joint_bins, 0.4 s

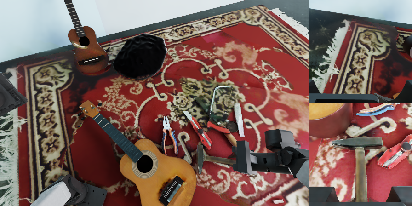R joints 4 94 52 -47 -36 -93, 258 -227 29, -3 60 -80, 99 10 4, 26. L joints 47 67 65 -39 -2 -2, 212 549 224, 48 58 -65, 77 -64 0, 51. Camera 124 53 654, 44 12 -89, 27 -96 0

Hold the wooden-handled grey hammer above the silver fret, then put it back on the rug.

128 129 129 127 128 129 0 128 128 128 128 128 128 180
